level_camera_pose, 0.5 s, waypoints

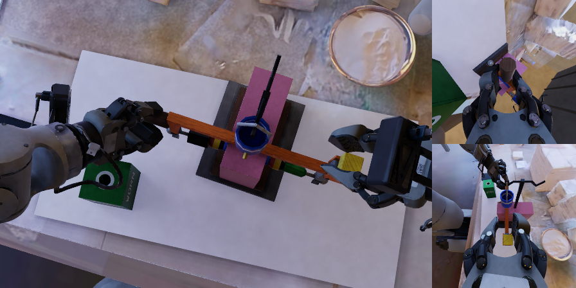R 140 595 105, -85 45 27, 31 0 95, 30. L -96 733 187, 65 63 44, 23 -70 67, 23. Camera 864, 0 98 20, 100 0 0
R535649276415545527531500595030 L476683297565563544523430567023

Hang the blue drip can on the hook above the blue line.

R540649275416545529532500595030 L476683297565563544523430567000
